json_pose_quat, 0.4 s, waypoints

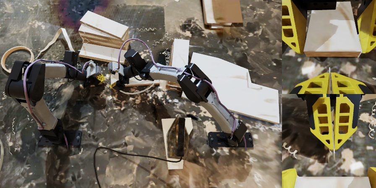R 302 174 29, -10 88 -46, 99 11 -1, 80. L 300 223 29, 10 -83 -55, -99 -12 1, 1. Camera -179 6 962, 39 1 -92, 1 -100 -1
{"right": {"position": [0.302, 0.174, 0.029], "rotation": [0.387, -0.573, -0.636, -0.344], "gripper": 0.080}, "left": {"position": [0.300, 0.223, 0.029], "rotation": [0.319, 0.661, -0.581, 0.352], "gripper": 0.001}}

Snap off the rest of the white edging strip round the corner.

{"right": {"gripper": 0.039}, "left": {"position": [0.296, 0.230, 0.027], "rotation": [0.308, 0.677, -0.580, 0.333], "gripper": 0.060}}
